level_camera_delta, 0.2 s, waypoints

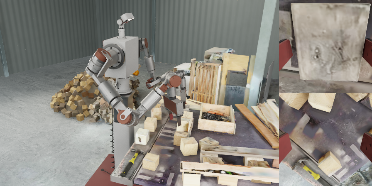R 221 685 1375, 16 98 7, 42 0 -91, 84. L 399 852 2025, 13 99 2, -19 5 -98, 84. Base. Head 0 57. Camera 950, 0 34 94, 100 0 0

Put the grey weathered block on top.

R500500500 L499501500497501501500 B500500500 E500500
